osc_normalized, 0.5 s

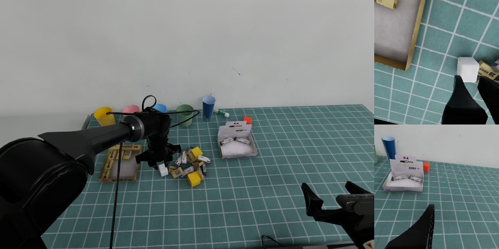R 177 -318 177, 93 -10 -35, -5 -99 15, 100. L 317 129 63, -1 2 -100, 29 -96 -3, 28. Camera 25 49 603, 66 -3 -75, -3 -100 1

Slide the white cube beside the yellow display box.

[0.000, 0.000, 0.000, 0.000, 0.000, 0.000, -1.00, -0.001, -0.007, -0.002, 0.004, 0.006, 0.007, 0.46]
